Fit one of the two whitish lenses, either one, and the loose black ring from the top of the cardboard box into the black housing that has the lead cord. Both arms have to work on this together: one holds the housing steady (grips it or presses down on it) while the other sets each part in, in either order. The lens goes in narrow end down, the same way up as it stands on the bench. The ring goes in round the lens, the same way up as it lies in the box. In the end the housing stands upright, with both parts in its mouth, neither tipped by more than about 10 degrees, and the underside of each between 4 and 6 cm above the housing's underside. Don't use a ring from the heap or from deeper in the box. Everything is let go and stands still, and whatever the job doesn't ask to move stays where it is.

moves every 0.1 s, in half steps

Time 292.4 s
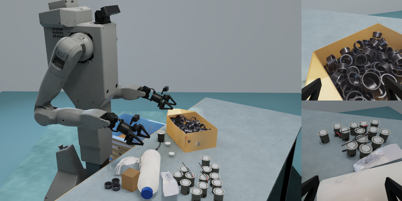C520 R498684607587537468465500406089e351672667 L543683726589535470468500405089e390673771

R500502513500496500500 L501500497503506501500
R501504527499492498500 L507492495505510502500
R503506545501486496500 L511494490508520506495
R502512559501480497500 L514492486513528508495
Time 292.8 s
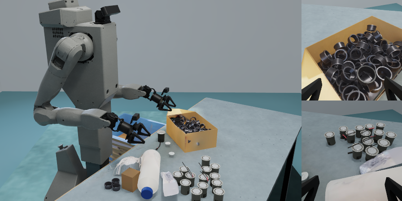C520 R499683612590534473471501404089e349671667 L541686723583542463459500409086e393673776

R501518568499478498500 L521486486515532507492
R500518572499476496500 L523484488515534507495
R503518580501474496500 L521488486516534509492
R502518576501476496500 L521490488515532507495
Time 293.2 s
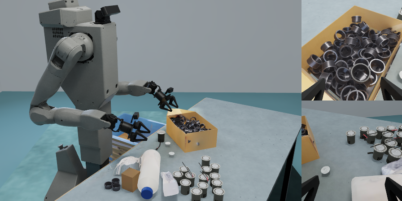C520 R500686626594530488486503401089e345669664 L543686720568553450439503421076e407674790

R499514551499484498500 L518486491510522503500
R500514553499482498500 L517488494510520505495
R502514565499478496500 L515492488513526508495
R501514555497482499500 L513492489510522505500e575480560
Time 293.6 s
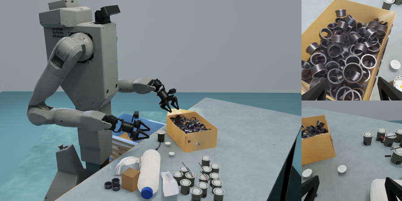C520 R501688638596528500499504400089e343669662 L543687717554561442426502432070e420672800

R500514553499482498500 L525484498511520500495e584474562
R501514563499478496500 L521488493515526505495
R502514552499482498500 L514492493512522504500
R504516552499482498500 L527484497511520500495
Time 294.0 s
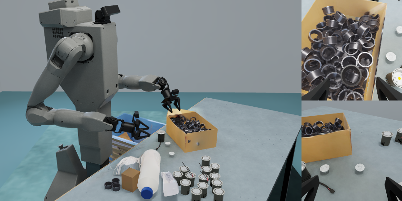C520 R501691649596526511511504401089e342668659 L545686715543567439417502444064e435667810

R508518559498478494500 L523486494510526505495
R507514549499482496500 L513494493508522506500
R506518547499482496500 L525486504511514500500
R509524554500478494500 L523484498509516501500
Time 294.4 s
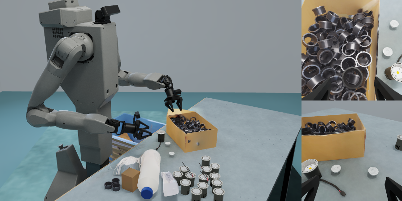C520 R503694659595522523523504403089e344669657 L546687713529572438410499456060e446663815

R507516544499482496500 L511490494507514502500e554468527
R509522537499484498500 L520486503506508498500e547468526
R514526546498480494500 L518490504506510498500
R519536559498474494493 L510500499504510499495
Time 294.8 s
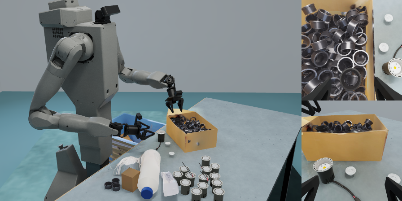C520 R505699669592518536536504407088e348671653 L546688712522575438407498463059e454659818

R520542557498474494493 L513502500503504497495
R519538548498476494493 L511504500
R519534540498478494500 L506506500e515486512
R513524531499484496500 L506502500e515484514
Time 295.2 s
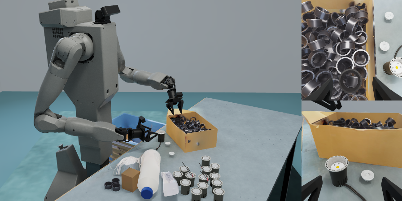C520 R508705678586515548549502413080e355674650 L547690712522576439407498464056e455658819

R511520524499488496500 L508498504
R507518521499488498500 L512496504
R506516521499488498500 L511496502
R507512514499492498500 L511496502
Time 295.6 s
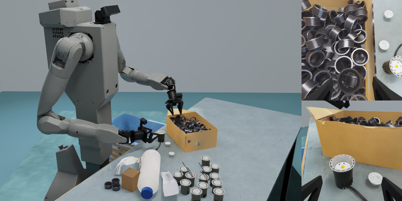C520 R510709682582513555555501417080e360676649 L546692712521576439407497464056e456657820

R505510513497494499500 L511494502e514486510
R503510514497494499500 L509494501e515484512
R502508516499492498500 L507496502
R503510514499492498500 L511496502
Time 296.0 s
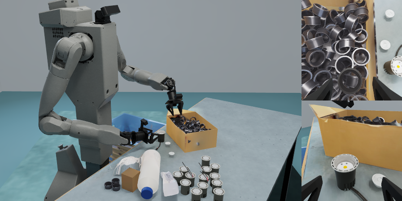C520 R511711684581512558558500419080e362677648 L546693712521576439407497464056e457655821

R504508511500494500500 L509498501
R501504508 L509496501
R500500506 L509492501e511490507
R498500505 L506492500e511490507
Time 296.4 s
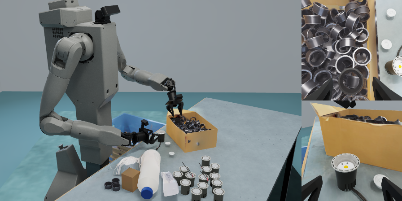C520 R511712685580512559559500420080e363677648 L546694712522576439407498464056e457655821

R498500505 L507490502
R498500505 L511488502
R499500504 L511488500
L506490500
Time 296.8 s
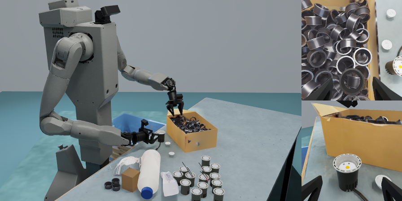C520 R511712685579512560560500420080e363677648 L547693712522576439407498464056e458655822

L503494501
hold
hold
hold
R503510508 L501506496
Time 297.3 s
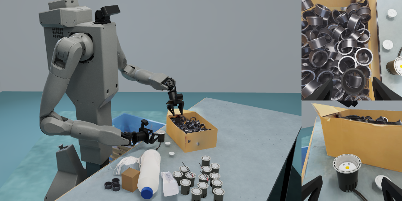C520 R511712686579512560560500420080e363677648 L548693712523576439407499464056e458654822

R505520515 L499516492
R511530524500500500495 L499520492
R517530530499500498495 L501520496e508498499
R525522527500502500495 L501516496e509496501
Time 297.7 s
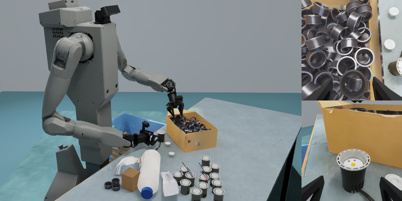C520 R513718690579512560561500421075e366678650 L547696711523576439406500465056e458654822

R529512522 L501514497
R521504512 L505508502
R519502510 L503506503
R516504509 L503506501
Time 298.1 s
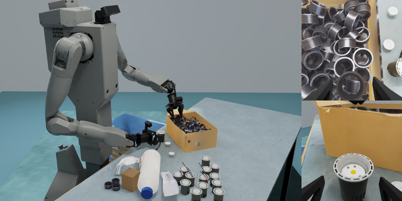C520 R517719693579512560560500420074e370679653 L547697711522576439406499465056e459654822

R517504511 L501508502e509490507
R517502511 L501508502e512488509
R515502507499500498494 L501508502
R515504507499500498494 L505506502
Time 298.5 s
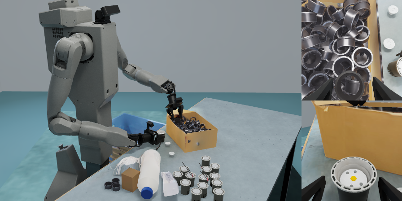C520 R519719695579512560561500421069e373680654 L547699711522576439406499465056e460653823

R513504508 L505508502
R512502509 L503508501
R508500506 L500506500
R504500501 Le508494504
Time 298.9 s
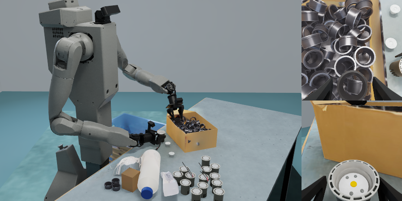C520 R521720697579512561561500421068e375680655 L548700711523576439407499465056e460653823

Le508494504
hold
hold
hold
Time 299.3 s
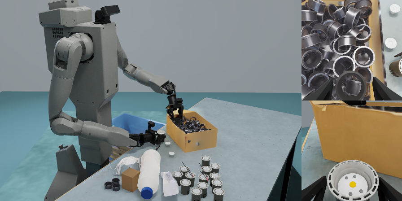C520 R521720697579511560561500421068e375680655 L547700711523576439406499465056e461652823

hold
hold
R500500500500500500476 L500500500501502502477
R500500500500500500476 L500500500501502502477
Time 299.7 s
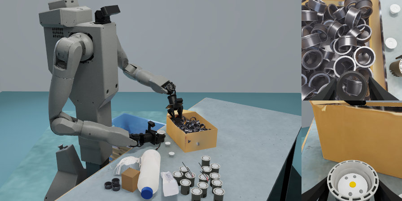C520 R521720697579511560561500420054e375680655 L548700711522576439406499465042e461652823

R500500500501500502487 L503498501500500500488
R498500501501500502493 L499502503500500500494
R501498502500500500493 L498502501500500500494
R498500501500500500493 L500500500500500500494
L500500500500500500504
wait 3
L500484500
L500468500500500500506
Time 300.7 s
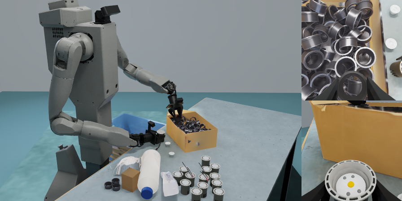C520 R521720696579511560560500420052e375680655 L548699711522576439406499465039e462652824

L490456495503502501500
L483450489
L461472474507504502500
L444492463511506502500e518494498
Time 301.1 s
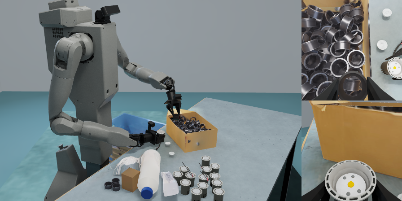C520 R521720696579511560560500420052e375680655 L543692709520579442406499466039e463650824

L444504463511506502500e522492496
L444502463510508505500
L453500468513506502500
L451500462513506502500
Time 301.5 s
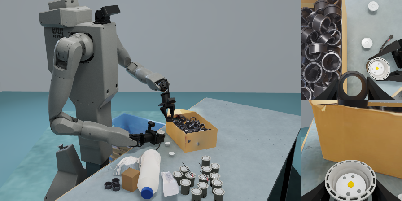C520 R521720696579511560560500420052e375680655 L531695701515584447405498470039e468648823

L438502463515508505500
L451500469517506500500e615414501
L465494474515504499500e604422499
L456502471515506501500e597432491
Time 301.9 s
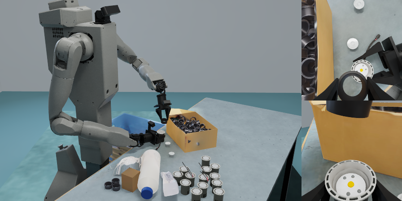C520 R521720696579511560560500420052e375680655 L524696696512586451404498473039e480641824

L450512473515506501500e588440484
L464522481513504500500e573450485
L478528487510502499500e560460485
L493528492506502498500e547468488
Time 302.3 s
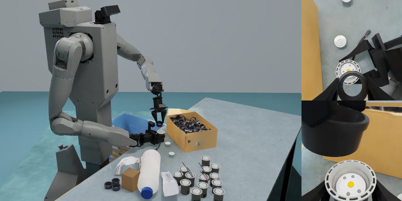C520 R521720696579511560560500420052e375680655 L517700693509589456403498476039e488635822

L505522496e533474492
L517506500
L521498499
L506510500
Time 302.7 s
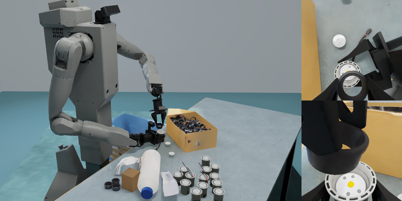C520 R521720696579511560560500420052e375680655 L518703693510589456403499476039e492632821

L504516499e520484495
L499516498e523480494
L503508497
L520500497
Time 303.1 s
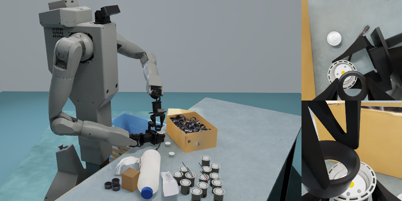C520 R521720696579511560560500420052e375680655 L516706693509590456403498476039e495631821

L515502499
L504504499e508492497
Le508492497
hold
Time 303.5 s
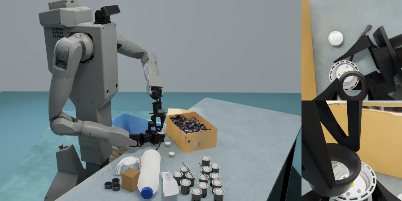C520 R521720696579511560560500420052e375680655 L516707693509590457403498476039e495630820

L508494497
L506496498
hold
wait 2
L506502498
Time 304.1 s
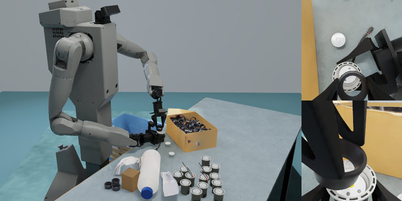C520 R521720696579511560560500420052e375680655 L518707693510589456403499476039e496630820

L512502498
L515502495
L511502494e520484491
L504502494e521482493
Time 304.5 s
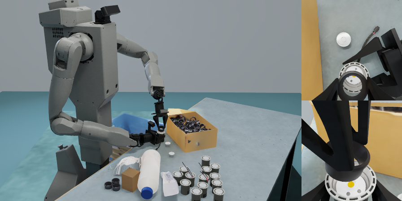C520 R521720696579511560560500420052e375680655 L520708694510590457403499476039e497628820

L504498492
L512492492
hold
L496500495
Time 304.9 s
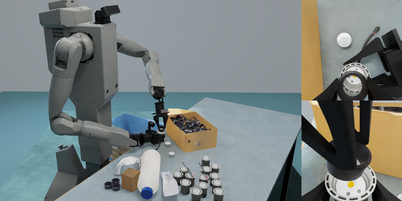C520 R521720696579511560560500420052e375680655 L521708693510590457403499475039e499627819

L497500497
L497500497
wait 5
L495504498
L491510493
L494514494
L497514497
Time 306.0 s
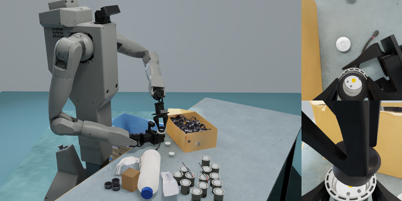C520 R521720696579511560560500420052e375680655 L521708691511589456403500476039e499628818

L500514500e516488492
L500512500e520484491
L502506495
L502502493
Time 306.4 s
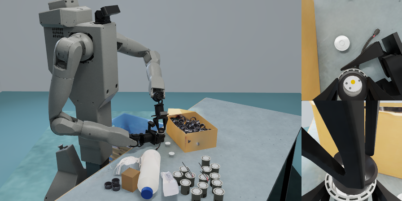C520 R521720696579511560560500420052e375680655 L520710691511589456403500476039e501626817

L503506497
L500510500
L502506499
L502504499
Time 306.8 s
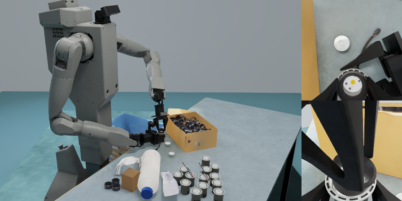C520 R521720696579511560560500420052e375680655 L520711691510590457403499476039e502627816

hold
hold
hold
hold
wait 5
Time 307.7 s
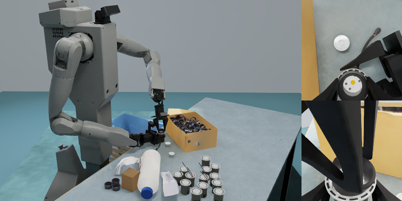C520 R521720696579511560560500420052e375680655 L520712691510589457403499476039e502627816

L500500500500500500514
L502498499500500500511
L500500500500500500507
hold
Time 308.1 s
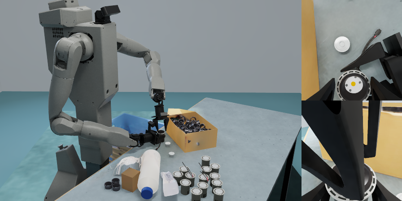C520 R521720696579511560560500420052e375680655 L521712691511589456403500476049e502627816

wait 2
L501484502
L503468503
L520460491
L536462481
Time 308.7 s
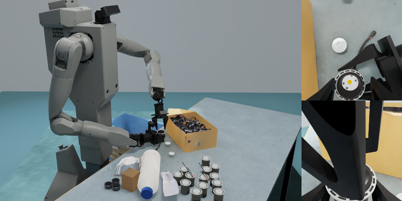C520 R521720696579511560560500420052e375680655 L521708690509589456403498476049e503626816

L553474458
L553484441e544496446
L535494439e544496444
L524492430495502498500
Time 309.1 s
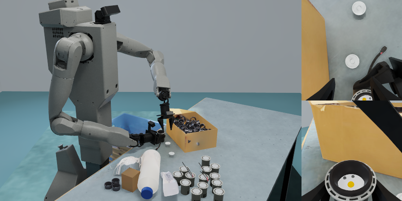C520 R521720696579511560560500420052e375680655 L528706683510590457403499475049e508625809

L520494425492500496500
L507504423493500498500
L498510422
L500508422496500501500e523516432
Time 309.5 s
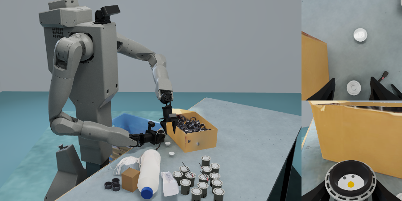C520 R521720696579511560560500420052e375680655 L533705669512588453403501475049e512629798

L502506423496500499500e523510434
L502506423493502498500
L512500419493502498500
L508498440
